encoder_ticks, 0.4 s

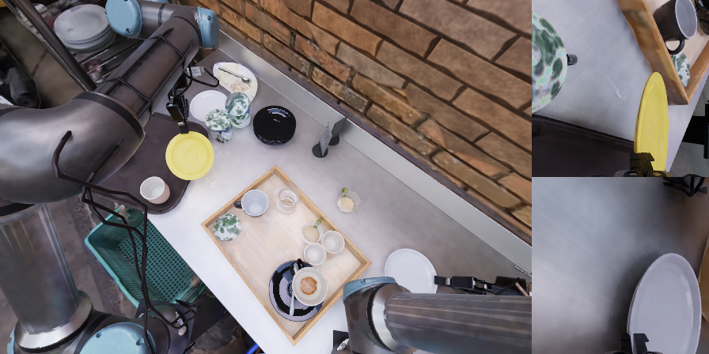R joints 10 -76 124 -92 -77 -77, 233 -474 33, 11 73 -67, 10 67 74, 5. L joints 87 -51 64 -61 -104 -98, 552 297 145, -67 -20 -72, -71 -10 70, 2. Camera 165 3 766, 39 5 -92, 13 -99 0
2162,1187,3454,1005,1175,1168,5,3035,1471,2778,1356,869,930,2

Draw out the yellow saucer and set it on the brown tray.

2162,1187,3454,1005,1175,1168,0,3222,1612,2654,1381,793,822,0
